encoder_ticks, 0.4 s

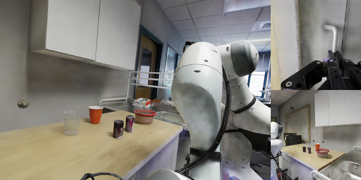R joints 59 43 21 -106 -88 113 51, 312 579 62, 82 -3 -57, -56 2 -82, 9. Camera 85 741 464, 54 -84 -6, -83 -54 9
2718,2536,2284,840,1044,3335,2634,9

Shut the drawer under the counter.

2721,2537,2279,840,1035,3330,2639,32
